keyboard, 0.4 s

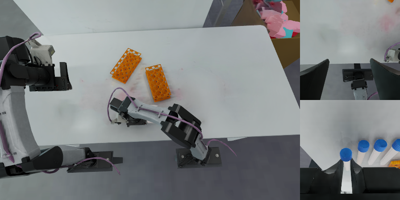R -41 817 192, 10 99 -1, -2 1 100, 14. L -376 538 272, -2 88 48, 100 2 2, 87. Camera 852, -2 93 36, 100 2 0

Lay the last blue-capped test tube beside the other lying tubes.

R> a1 f6 s1 l2 x14
